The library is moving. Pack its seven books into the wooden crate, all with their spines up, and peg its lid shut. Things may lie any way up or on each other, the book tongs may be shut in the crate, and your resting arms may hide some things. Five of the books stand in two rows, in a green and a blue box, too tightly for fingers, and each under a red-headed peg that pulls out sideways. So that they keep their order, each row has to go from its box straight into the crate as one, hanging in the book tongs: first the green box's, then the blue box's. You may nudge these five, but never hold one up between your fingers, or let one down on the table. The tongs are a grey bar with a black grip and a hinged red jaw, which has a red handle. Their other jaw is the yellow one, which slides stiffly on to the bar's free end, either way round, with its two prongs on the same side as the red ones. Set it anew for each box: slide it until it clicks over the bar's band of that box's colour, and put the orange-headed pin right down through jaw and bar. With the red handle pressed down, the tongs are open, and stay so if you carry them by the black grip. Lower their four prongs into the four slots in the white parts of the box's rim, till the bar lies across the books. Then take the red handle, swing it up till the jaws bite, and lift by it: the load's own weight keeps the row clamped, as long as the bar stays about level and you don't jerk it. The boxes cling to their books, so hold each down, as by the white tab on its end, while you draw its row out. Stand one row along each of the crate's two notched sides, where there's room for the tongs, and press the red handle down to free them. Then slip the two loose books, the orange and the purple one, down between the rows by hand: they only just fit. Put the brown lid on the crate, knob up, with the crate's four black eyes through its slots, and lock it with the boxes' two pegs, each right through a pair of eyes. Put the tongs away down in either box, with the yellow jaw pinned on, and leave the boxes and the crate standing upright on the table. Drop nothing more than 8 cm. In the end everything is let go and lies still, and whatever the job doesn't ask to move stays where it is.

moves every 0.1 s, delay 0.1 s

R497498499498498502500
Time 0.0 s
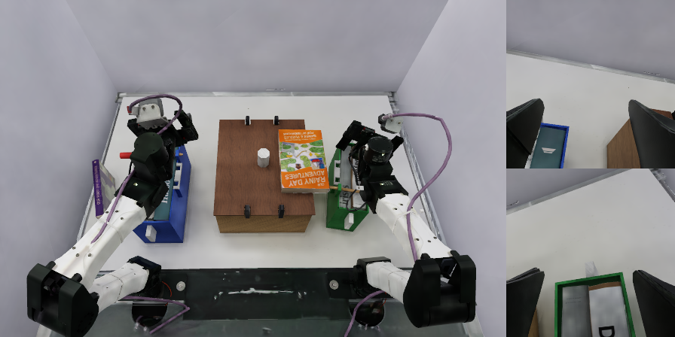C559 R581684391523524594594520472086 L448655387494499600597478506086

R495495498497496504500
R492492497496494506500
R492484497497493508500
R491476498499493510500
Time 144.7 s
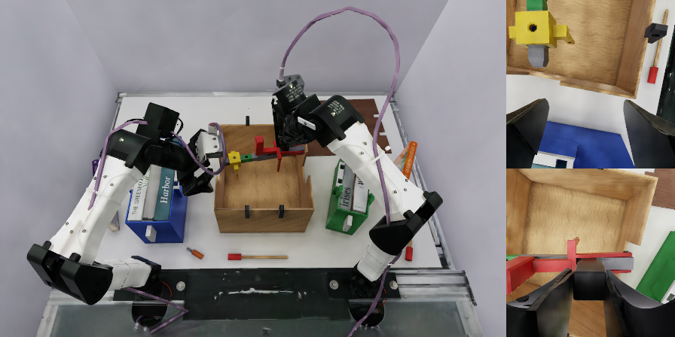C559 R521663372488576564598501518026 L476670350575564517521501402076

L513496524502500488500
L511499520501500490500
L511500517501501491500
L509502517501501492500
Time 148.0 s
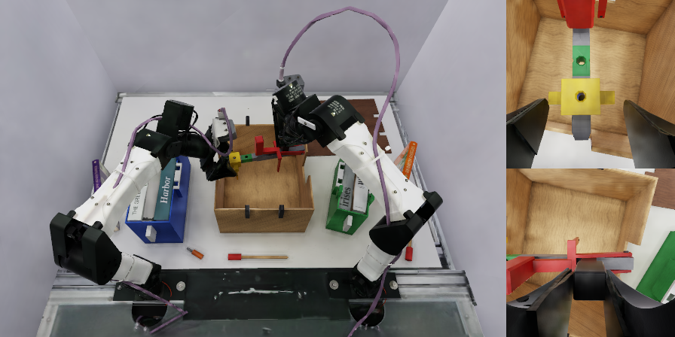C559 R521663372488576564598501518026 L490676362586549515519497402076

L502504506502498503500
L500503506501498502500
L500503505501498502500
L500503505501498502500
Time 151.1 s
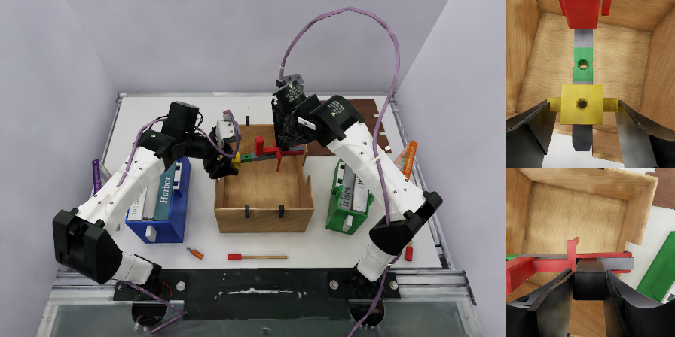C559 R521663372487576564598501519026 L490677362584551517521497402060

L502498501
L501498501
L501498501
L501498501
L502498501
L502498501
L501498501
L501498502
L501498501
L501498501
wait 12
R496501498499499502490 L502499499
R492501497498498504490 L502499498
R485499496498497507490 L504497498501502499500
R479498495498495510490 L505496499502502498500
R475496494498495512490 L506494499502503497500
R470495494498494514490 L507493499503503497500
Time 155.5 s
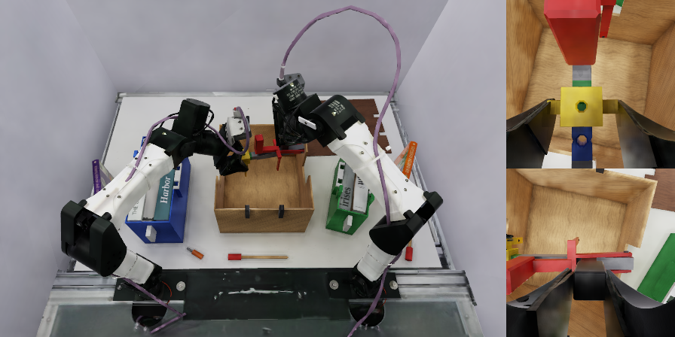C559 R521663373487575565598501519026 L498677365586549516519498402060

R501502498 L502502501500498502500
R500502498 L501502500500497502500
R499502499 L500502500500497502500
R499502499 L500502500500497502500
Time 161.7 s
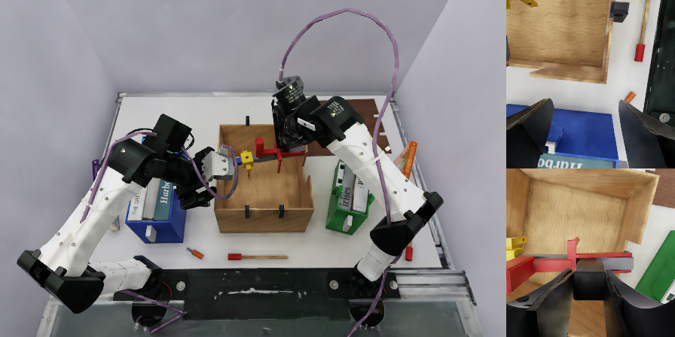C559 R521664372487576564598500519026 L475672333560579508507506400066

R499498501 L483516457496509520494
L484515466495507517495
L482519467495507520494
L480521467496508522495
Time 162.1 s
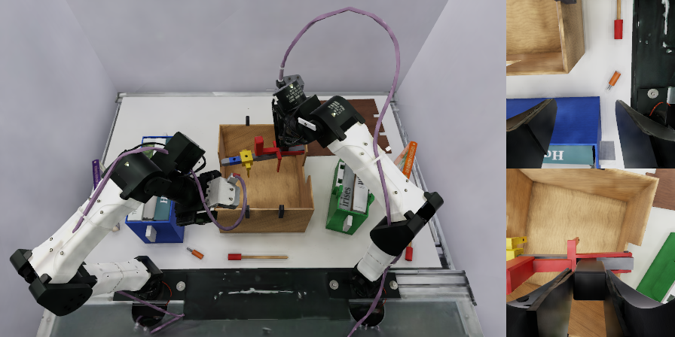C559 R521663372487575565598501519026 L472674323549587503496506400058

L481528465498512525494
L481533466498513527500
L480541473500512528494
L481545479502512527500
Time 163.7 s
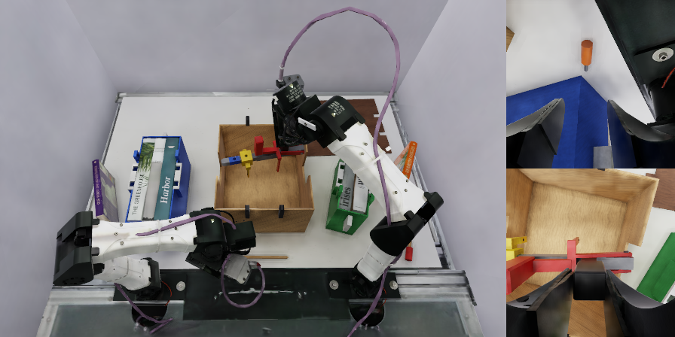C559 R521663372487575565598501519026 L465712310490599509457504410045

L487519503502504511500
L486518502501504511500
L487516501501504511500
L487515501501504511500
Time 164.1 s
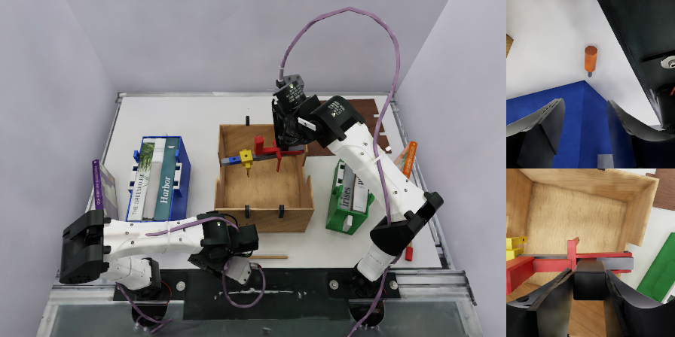C559 R521663372487575565598501519026 L465716311487599511456504410045

L486515501501504511500
L485515501500504511500
L485512500500504510500
L486509499500504509500
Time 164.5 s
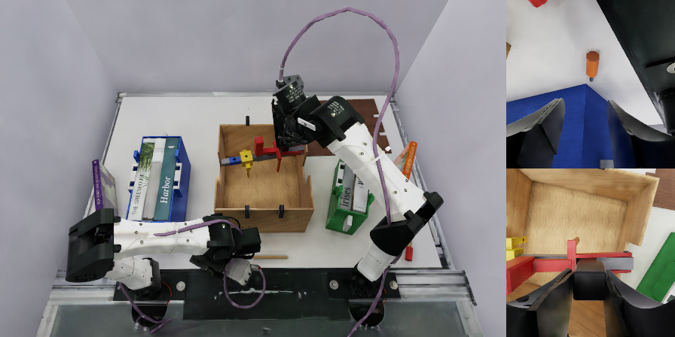C559 R521663372487575564598501519026 L465719312483598512455503411045

L486506499500503508500
L486505498499503508500
L485505498499503508500
L485505498499503508500
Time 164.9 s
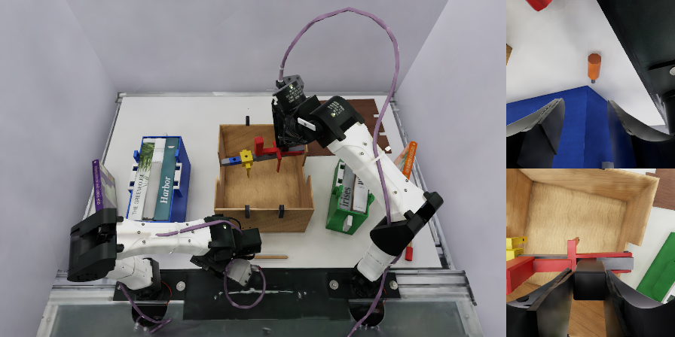C559 R521663372487575564598500519026 L465719312483598513454504411045

L486504498499502508500
L490502498499502506500
L493500499499501504500
L495499499
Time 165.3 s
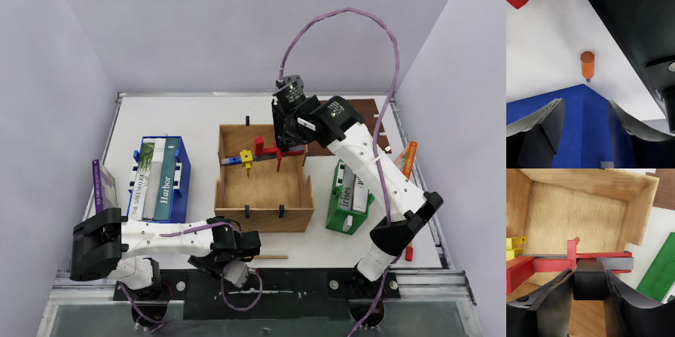C559 R521663372487575564598500519026 L462721311478597512452500412045

L497499499
L498499500
hold
hold
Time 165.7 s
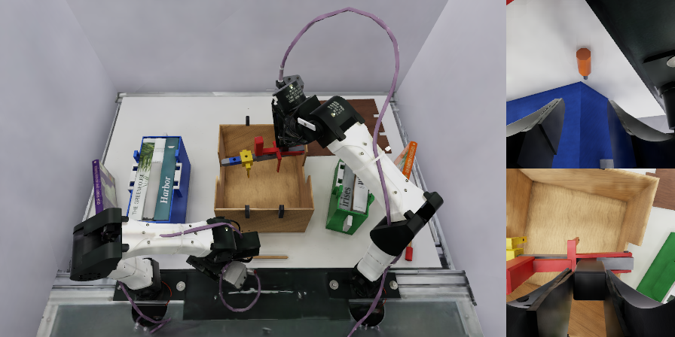C559 R521663372487575564598500519026 L461721311477597512452499412045

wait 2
L499509501
L498517503
L498520503
L503520504
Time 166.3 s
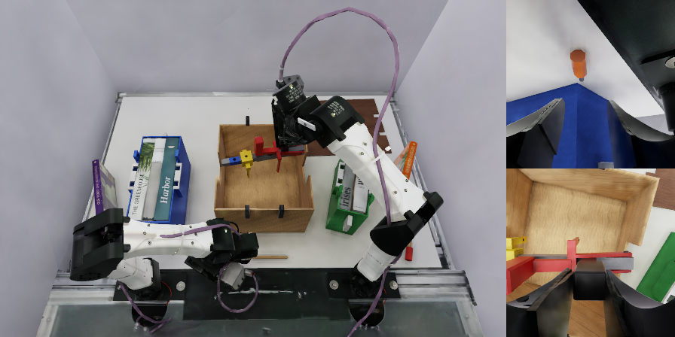C559 R521663372487575564598500519026 L459724311474596511451497413045

L506518505501499496500
L506516506501498496500
L506513505501498496500
L506512505501499497500
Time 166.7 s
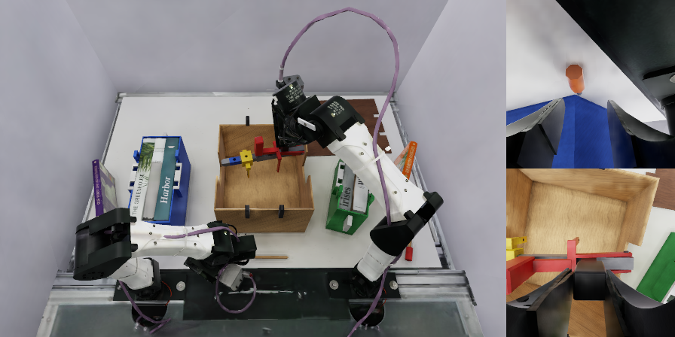C559 R521663372487575564598500519026 L458728311475596511452497412045

L505512505501499497500
L504512505
L504512505
L505509504
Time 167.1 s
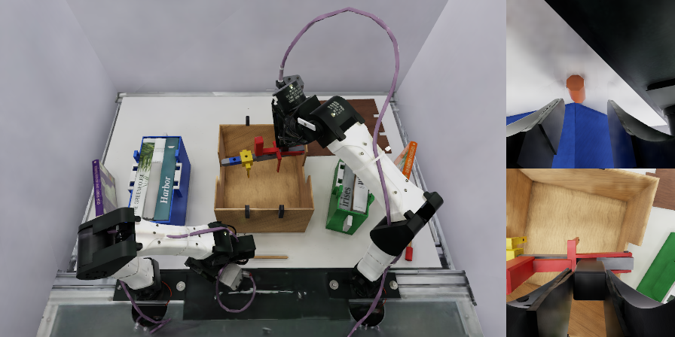C559 R521663372487575564598500519026 L458731312475596511452498412045

L505507504501500497494
L505504503501500498494
L505503503501499498495
L505502503
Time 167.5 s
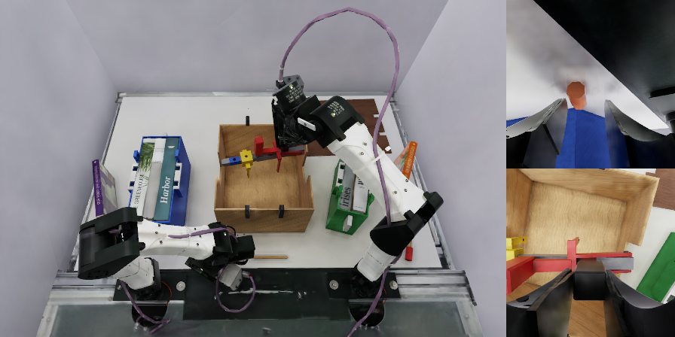C559 R521663372487575564598500519026 L458732312475596511452498413039

L505502503
L505502503
L504501502501499498495
L503500501501500499495
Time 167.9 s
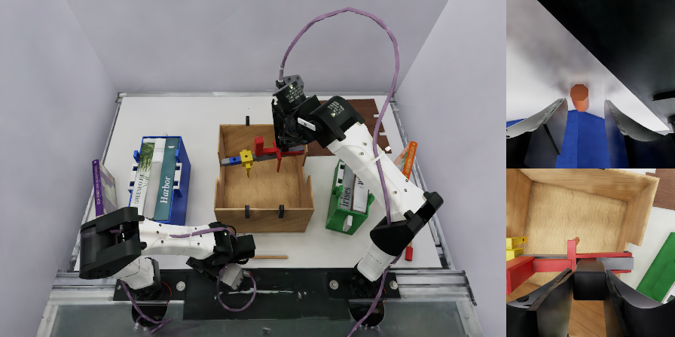C559 R521663372487575564598500519026 L459732312476596512452499412038

L502500501
hold
hold
hold
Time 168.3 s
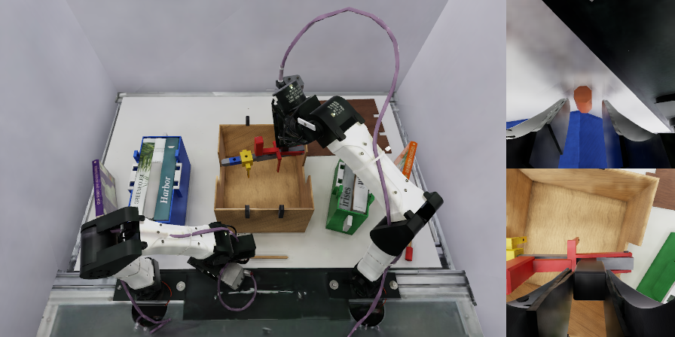C559 R521663372487575564598500519026 L459732313477597512452500412034

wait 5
L500499499500500500466
L500499499500500500466
L500499500500500500478
L500500500500499500487
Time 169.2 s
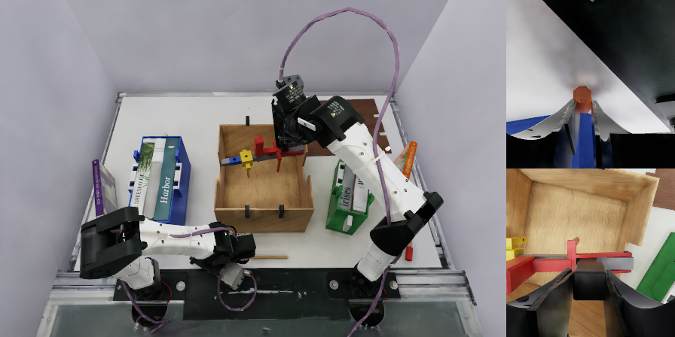C559 R521663372487575564598500519026 L459732313477597512452500412014

L500499500500499500487
L500499500500500500487
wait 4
L500483500
L501466500500499499490
L508449501500495493490
L513439502500492488490
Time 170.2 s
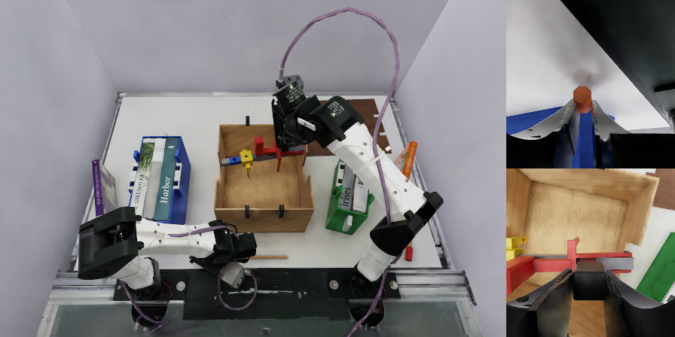C559 R521663372487575564598500519026 L461726313479597513452501412014

L514440502500487484490
L513446502499485483490
L513452501498483482490
L516455501498483481490
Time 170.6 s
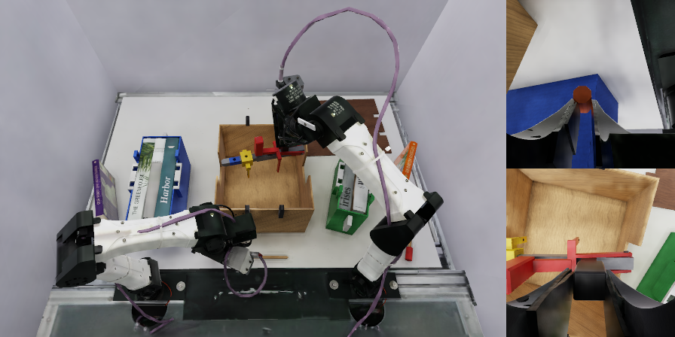C559 R521663372487575564598500519026 L467708316496599515465512407014

L519456502498483479490
L521456503498483477490
L522457505498483476490
L524457507499483475490
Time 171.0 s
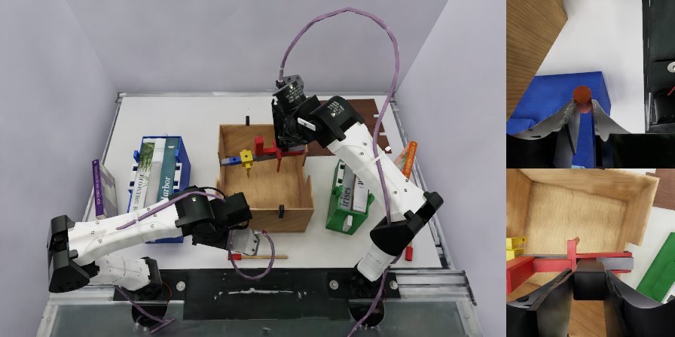C559 R521663372487575564598500519026 L472694318513598516484518403014

L526458509500484474490
L527459511500484473490
L529459515501485471490
L532458520503485469490
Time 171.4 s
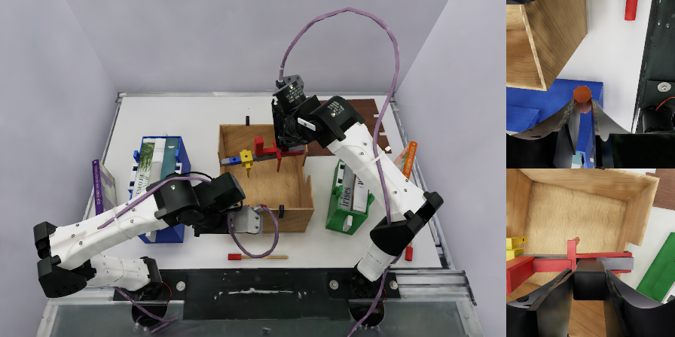C559 R521663372487575564598500519026 L477683321529594520504520402014

L536458526504486468490
L539457531505487467490
L540456538506487467490
L542455542508487466490
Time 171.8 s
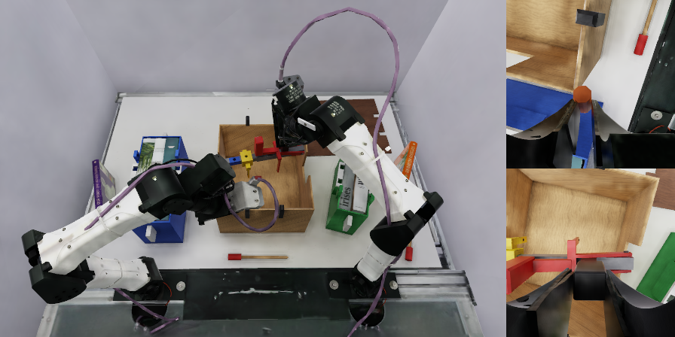C559 R521663372487575564598500519026 L483675329545585529524520405014

L542454546509487466490
L542453549509487466490
L539453551510487466490
L536452551510488466490
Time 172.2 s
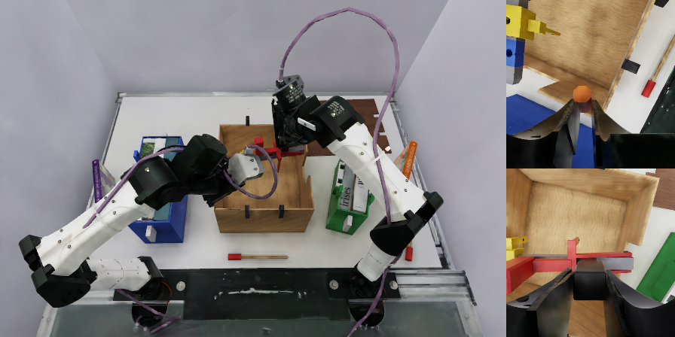C559 R521663372487575564598500519026 L489667341557571541543517411014

L530459539509492472490
L527459539510493472490
L524462538510493473490
L521467534509494476490
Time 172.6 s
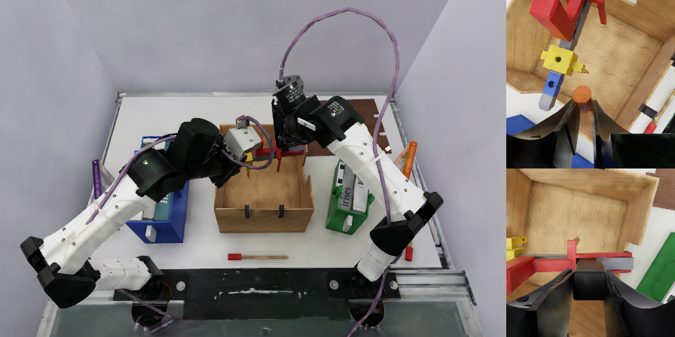C559 R521663372487575564598500519026 L494659352565556552556512418014

L519474533509494476490
L517478530508496477490
L515480530509496478490
L513477525509497480490
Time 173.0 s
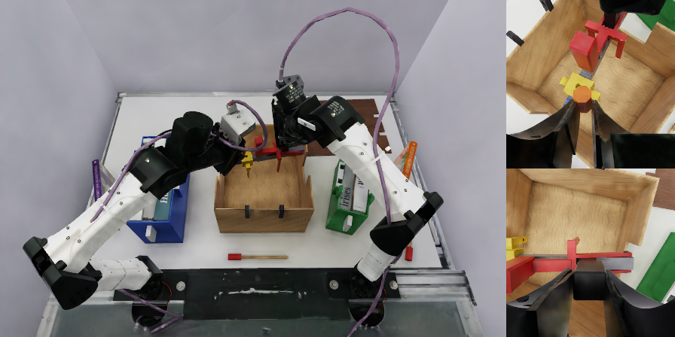C559 R521663372487575564598500519026 L495658360567545559564505423014

L513479517509499483490
L512484511509501486490
L510489509508501489490
L508489507508501490490
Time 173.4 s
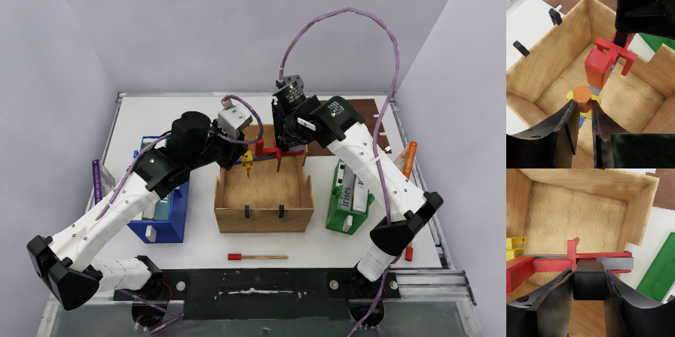C559 R521663372487575564598500519026 L497659363568539561566502425014

L507486507508501490490
L506486507508501490490
L505485506508501490490
L505483505508501491490
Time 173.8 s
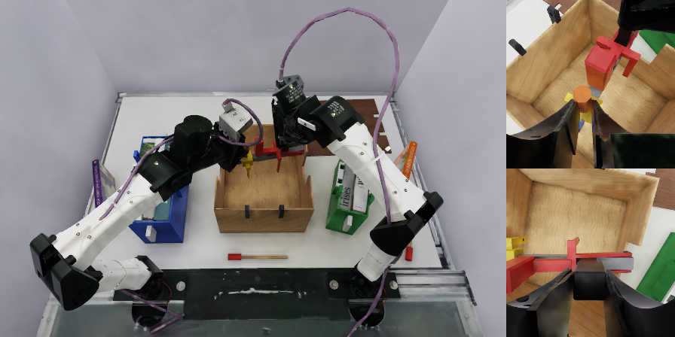C559 R521663372487575564598500519026 L498661364569538562567501426014

L505482504508502492490
L505482504507502492490
L504482503507502493490
L504482503507502493490
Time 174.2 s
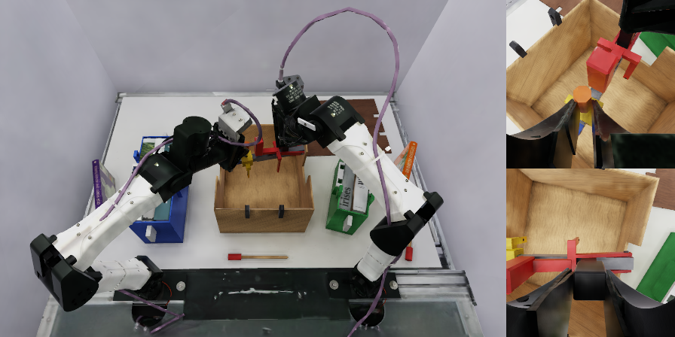C559 R521663372487575564598500519026 L498661365569536562567500426014

L504483503507502493490
L504483503507501493490
L504484503506501494490
L504487503505501496490
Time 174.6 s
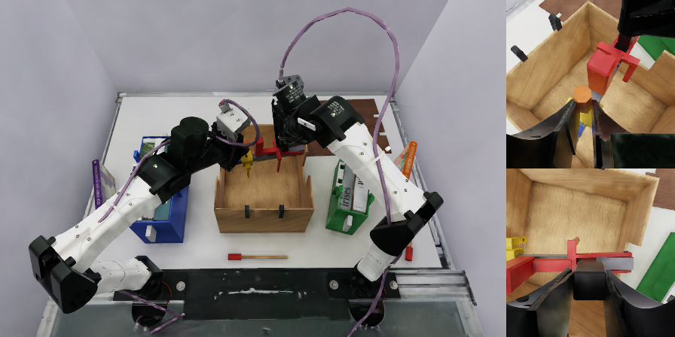C559 R521663372487575564598500519026 L498659365571532563566500425014

L503491502503500497490
L502496502
hold
hold
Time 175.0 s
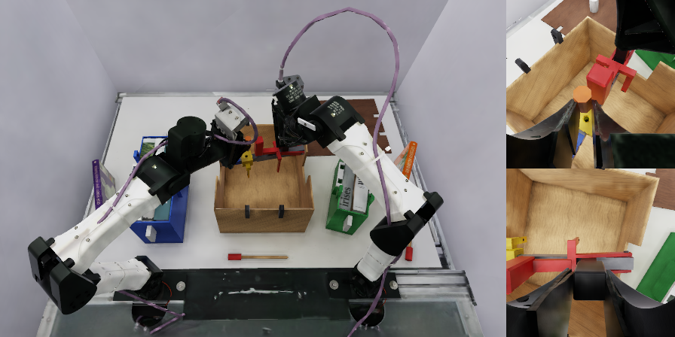C559 R521663372487575564598500519026 L499656365572527563566501425014

L499502500
L499502500
L499502500
L499502500
L499502500
L499502500
L499502500
L500502500
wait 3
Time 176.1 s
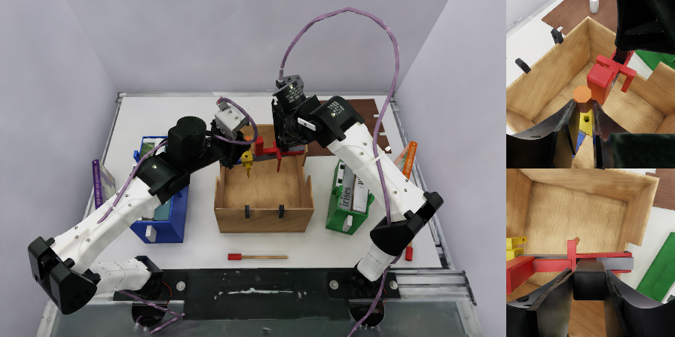C559 R521663372487575564598500519026 L499656365572528563566501425014

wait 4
L499501500
L498503499501500499490
L498505498
L497507497502499499490
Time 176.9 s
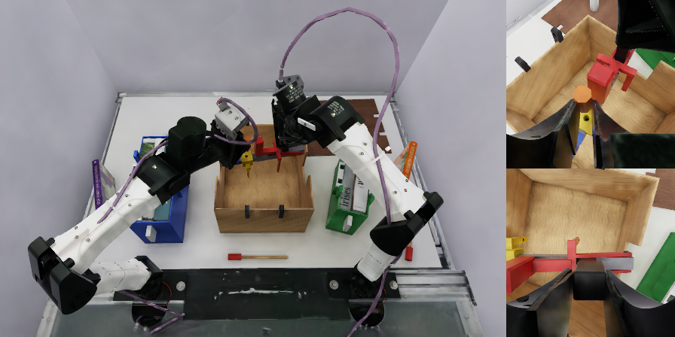C559 R521663372487575564598500519026 L499658365572529563566500425014

L497506497503498498490
L496502498504498497490
L497497499504498497490
L499494500504499497490
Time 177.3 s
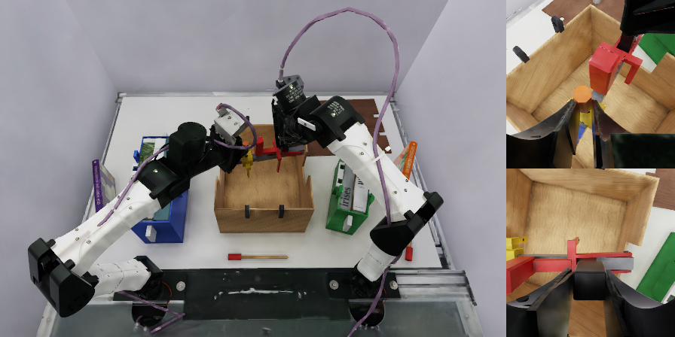C559 R521663372487575564598500519026 L497661365571529565567501426014

L500494500503500497490
L500495499503500498490
L500496499502500498490
L500496499502500498490
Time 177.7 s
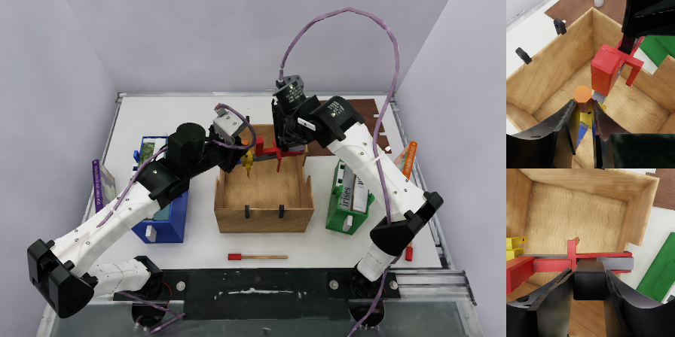C559 R521663372487575564598500519026 L497660365570528565568501427014

L500497499
L500497499
hold
hold
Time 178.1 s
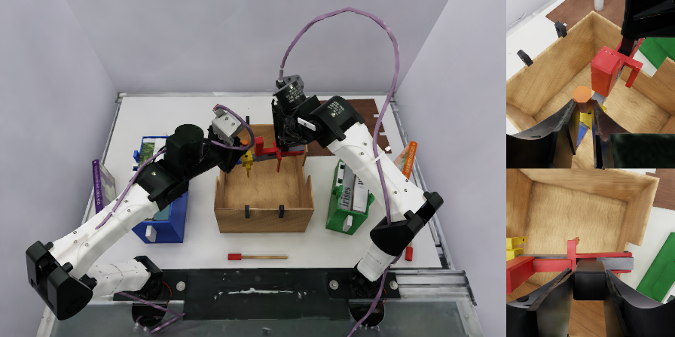C559 R521663372487575564598500519026 L497659365571526566568501427014

hold
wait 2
L501502499500500499490
L503502498499501498490
L502501498
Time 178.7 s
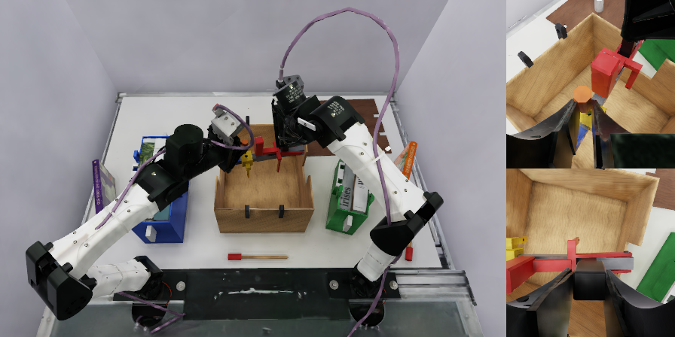C559 R521663372487575564598500519026 L497660365571526566568500427014

L502498498
L502497498
L502498498
L502498498
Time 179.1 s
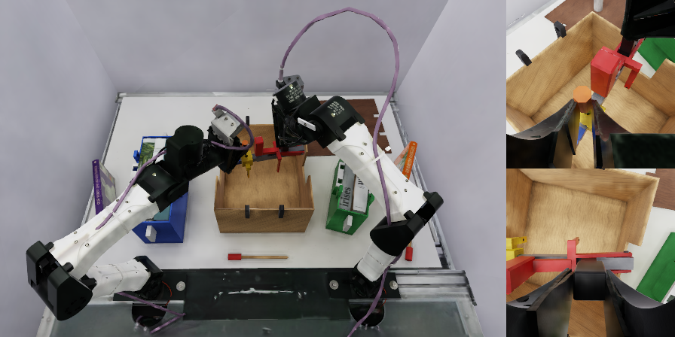C559 R521663372487575564598500519026 L497660365571525566568499427014

L502498498
L501499498
L501499499
hold
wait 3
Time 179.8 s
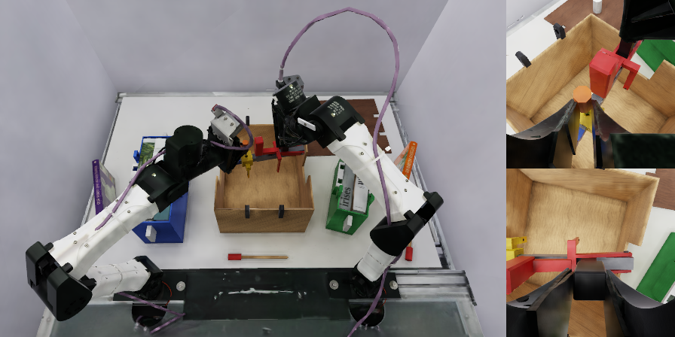C559 R521663372487575564598500519026 L497659364571525566568499426014

hold
hold
hold
L501501500
L501501500
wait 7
